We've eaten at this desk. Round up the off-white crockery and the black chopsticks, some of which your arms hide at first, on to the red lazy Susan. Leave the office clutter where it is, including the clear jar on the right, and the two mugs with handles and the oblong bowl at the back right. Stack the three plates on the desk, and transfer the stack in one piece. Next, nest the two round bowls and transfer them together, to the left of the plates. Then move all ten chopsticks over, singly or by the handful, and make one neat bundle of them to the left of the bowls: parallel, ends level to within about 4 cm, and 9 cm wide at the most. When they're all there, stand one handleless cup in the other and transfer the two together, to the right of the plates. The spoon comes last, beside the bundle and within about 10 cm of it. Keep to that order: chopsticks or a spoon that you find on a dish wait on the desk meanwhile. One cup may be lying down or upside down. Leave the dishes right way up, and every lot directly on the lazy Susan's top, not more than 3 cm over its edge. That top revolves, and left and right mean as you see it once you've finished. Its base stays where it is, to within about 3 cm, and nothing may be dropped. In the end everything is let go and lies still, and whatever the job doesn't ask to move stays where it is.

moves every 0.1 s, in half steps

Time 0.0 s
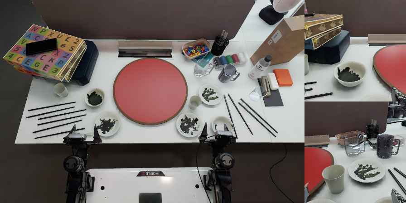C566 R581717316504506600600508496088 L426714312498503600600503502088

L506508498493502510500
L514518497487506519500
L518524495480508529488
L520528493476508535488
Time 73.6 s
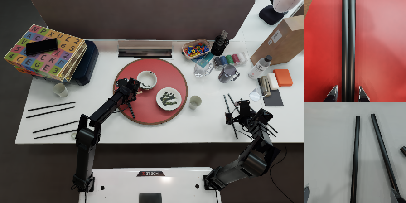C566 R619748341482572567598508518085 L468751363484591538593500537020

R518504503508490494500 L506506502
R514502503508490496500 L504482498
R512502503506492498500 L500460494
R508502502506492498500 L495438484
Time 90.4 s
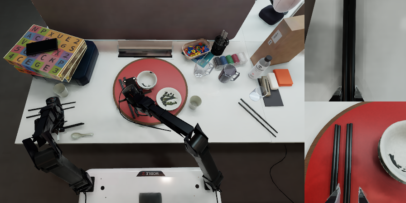C566 R480728361474570567594501535018 L379752314463592488474502596011

L490484505504500506490
L488484507504500506490
L488484505504500506490
L490486505502500506490
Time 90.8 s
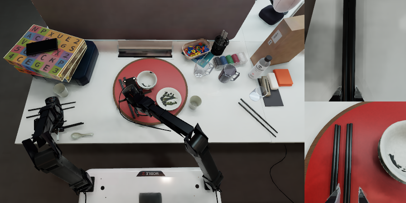C566 R480728361474570567594501535018 L378751314463592489474500596011

L492492504
L496496502
hold
hold
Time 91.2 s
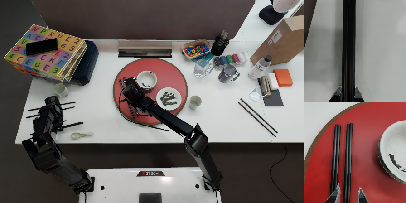C566 R480728361474570567594501535018 L377750315461591489474500596011

hold
R522502497 L517498511500508502490
R542504494500496500500 L537496522500518500490
R558502493 L554496531500526500490
R564502496500494500500 L562498532500530498490
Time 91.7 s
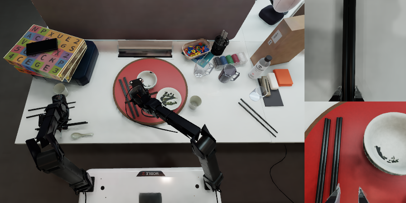C566 R489728360474570566594501535018 L385749319459591494486500599012

R566504494500494500500 L566498534500532498490
R565506492500492500500 L564498534500532500490
R565506492500492500505 L566498536500532500490
R565506492500492500505 L564498534500532498490
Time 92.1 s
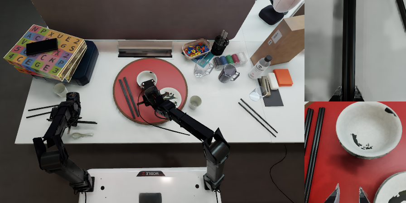C566 R503729358473571565593500537021 L397749325459591503507500600012

R565506492500492500506 L564496536500530500490
R567508490500492500500 L564496538500530500490
R567508490500492500500 L564496536500532498490
R565508492500490500500 L564500534498532500490
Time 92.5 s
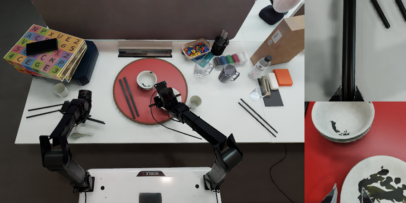C566 R518729356472571564592501539025 L409747332460591512528499596012

R565508492500490500505 L566500536498532498490
R565508490500492498505 L566500536498532498490
R565508490498492498505 L566500536500532498490
R565508490498490500500 L568500536500532498490
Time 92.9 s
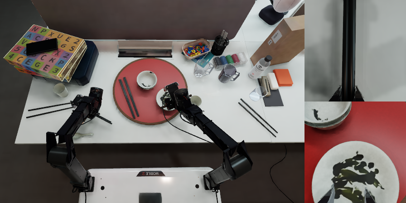C566 R532730354471572563591500542031 L421746339463591520547499588012

R567510488498490500505 L568500536498534498490
R567512486498490498500 L568500536498534498490
R563510487498490498500 L568500536498534498490
R565512486498490500500 L568500536498532498490
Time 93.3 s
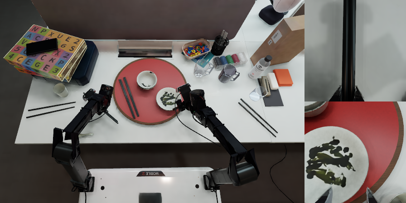C566 R546730353470572563590500544035 L434745346468591527565500576012

R565512484498490500505 L568500536498532498490
R565512484496490500505 L570500536498534498490
R565512486496490500505 L570500534498534498490
R563514483496488500500 L568500534498534498490
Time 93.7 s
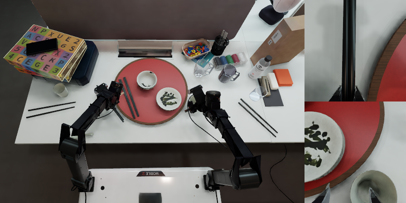C566 R560730351469572561589500546041 L446745353475591533579500561012

R563514481496488500505 L568502534498534498490
R563514481496488500500 L568504534498534498490
R563514481496488500500 L562508532498530498490
R561516483498488500500 L558510529500528498490
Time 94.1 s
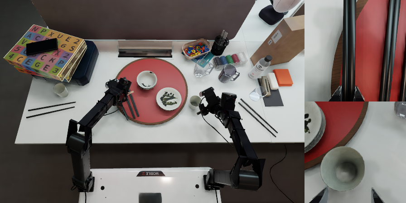C566 R575731349468574560587499548044 L458745359482591537590500544012

R561518485498490502505 L541518520500520498490
R561520485498490502505 L529524514500514498490
R559522485498488502505 L518528509498506498490
R559522487498488502500 L514530507
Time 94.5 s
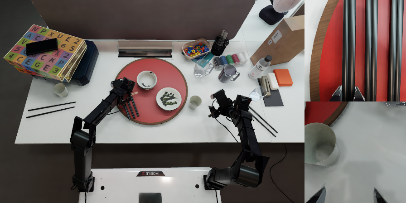C566 R589734347467574558586498550050 L462749361484591538593501538012

R559522487498488504500 L516522507
R559520487498488504500 L520514507
R557520485498488504500 L516508505
R557520485498490504500 L510504503
